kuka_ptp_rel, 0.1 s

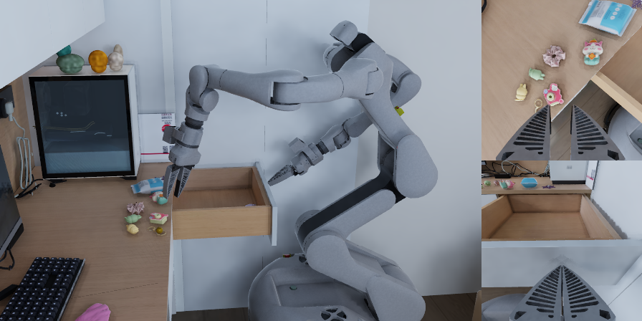R joints -132 2 3 -138 1 -1 3, 221 -243 -54, 82 0 -57, -1 -100 -1, 0. L joints -40 41 88 -89 -88 79 10, 615 171 97, 31 -3 -95, -70 -68 -21, 38. Camera 561 1720 768, -10 -93 -34, -99 11 0

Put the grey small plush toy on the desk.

L: PTP_REL {A1 -3.35, A2 -3.62, A3 4.60, A4 1.35, A5 -9.54, A6 -0.22, A7 5.01}
L: GRIP(37.7)
